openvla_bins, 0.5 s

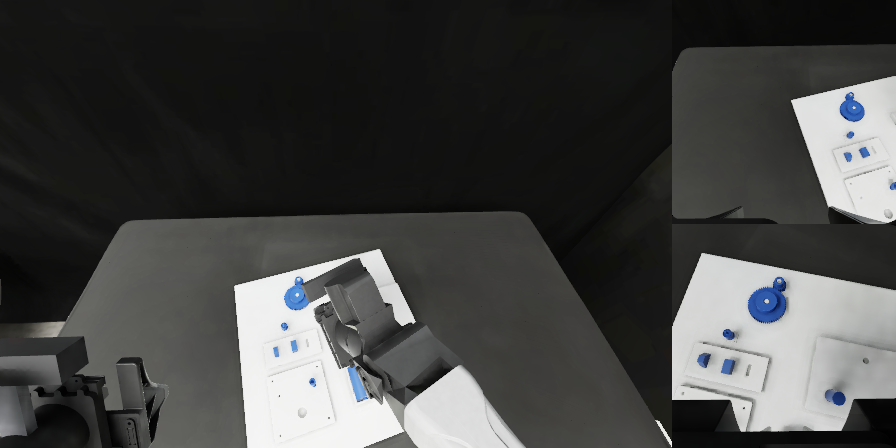R 18 212 509, -29 14 95, 87 -38 32, 27. L -258 217 355, -3 -18 98, 100 -2 3, 74. Camera 642, 1 -63 -77

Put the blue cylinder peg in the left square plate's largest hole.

149 120 145 117 142 135 113 128 128 128 128 128 128 254
